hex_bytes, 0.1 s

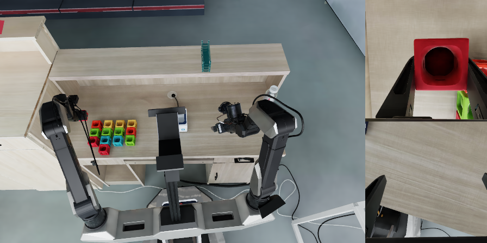R 173 968 536, -23 82 52, 95 6 32, 106. L -567 1022 630, -3 86 51, 100 0 5, 44. Camera 1108, -2 87 50, 100 2 0

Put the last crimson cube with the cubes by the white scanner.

8008008008008008000007868837C3804807802B6F
